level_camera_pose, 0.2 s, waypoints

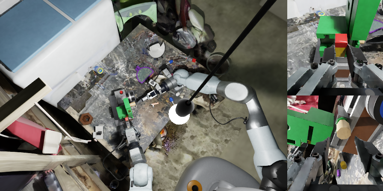R -27 1008 311, -86 8 -51, -8 95 29, 37. L -89 945 191, -27 38 88, 96 0 30, 16. Camera 1099, 0 94 33, 100 0 0
R493752328414508449492595529037 L478736298473538588596500530016

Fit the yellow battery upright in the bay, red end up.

L478738299472537589596500530000
